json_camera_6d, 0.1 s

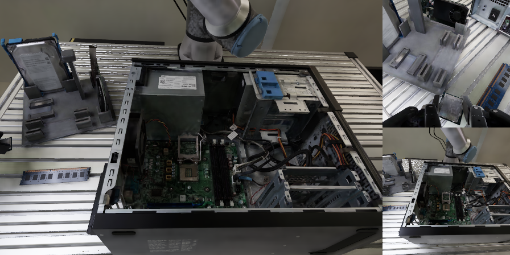R -393 30 471, 35 24 90, 70 58 -42, 37. Camera 469, 7 -65 -76
{"arm": {"position": [-0.393, 0.030, 0.471], "rotation": [0.627, -0.778, -0.032, 0.696, 0.579, -0.425], "gripper": 0.037}}

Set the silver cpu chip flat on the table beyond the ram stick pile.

{"arm": {"position": [-0.394, 0.052, 0.465], "rotation": [0.761, -0.633, -0.143, 0.474, 0.693, -0.544], "gripper": 0.000}}
